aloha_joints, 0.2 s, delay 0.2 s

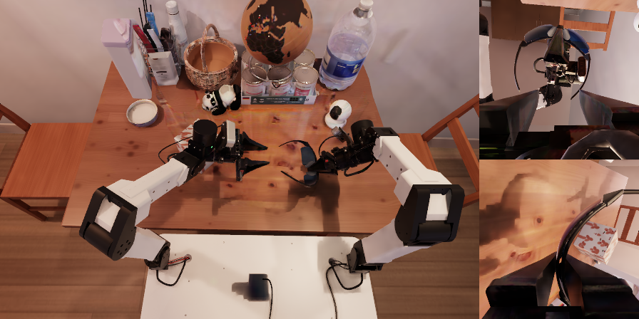R joints 1 91 63 -61 -49 -4, 262 -159 154, -3 77 -64, -11 64 76, 7. L joints -31 81 47 17 56 10, 257 -7 243, 7 -98 -18, 99 8 -8, 47. Camera -138 40 942, 48 3 -88, 4 -100 -1
[-0.534, 1.421, 0.823, 0.297, 0.978, 0.174, 0.54, 0.016, 1.585, 1.103, -1.067, -0.849, -0.073, 0.08]

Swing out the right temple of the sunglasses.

[-0.566, 1.359, 0.866, -0.104, 0.752, 0.293, 0.48, -0.014, 1.651, 1.196, -1.199, -0.546, -0.315, 0.00]
